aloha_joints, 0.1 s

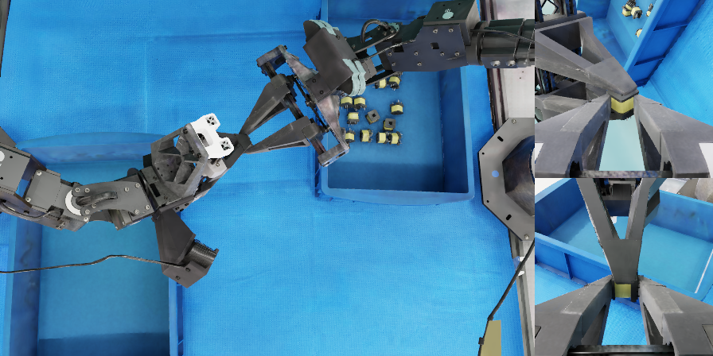R joints -20 6 33 104 51 -129, 8 8 218, -50 83 -25, 86 52 1, 15. L joints -18 -3 31 74 41 -9, -2 21 221, 44 -74 -51, -25 44 -86, 13. Camera -163 9 802, 21 -4 -98, 0 -100 4
[-0.314, -0.059, 0.550, 1.300, 0.720, -0.160, 0.22, -0.351, 0.097, 0.580, 1.820, 0.890, -2.249, 0.25]

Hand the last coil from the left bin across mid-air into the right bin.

[-0.314, -0.059, 0.550, 1.300, 0.720, -0.160, 0.49, -0.351, 0.097, 0.580, 1.820, 0.890, -2.250, 0.00]
